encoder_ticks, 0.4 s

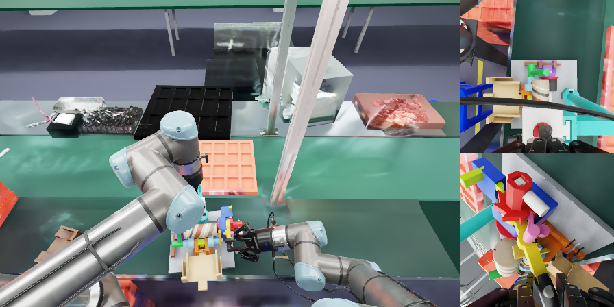R joints 83 -96 152 -136 -29 211, 295 30 115, 2 88 -48, -68 -33 -65, 30. L joints 44 -109 105 -87 -90 -324, 341 142 319, 0 0 -100, 99 14 0, 1. Camera -59 10 974, 68 4 -73, 5 -100 0
2997,952,3775,501,1720,4454,30,2553,813,3245,1062,1020,-1636,1

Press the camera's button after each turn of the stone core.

2997,953,3775,501,1720,4454,30,2553,813,3255,1053,1020,-1636,0
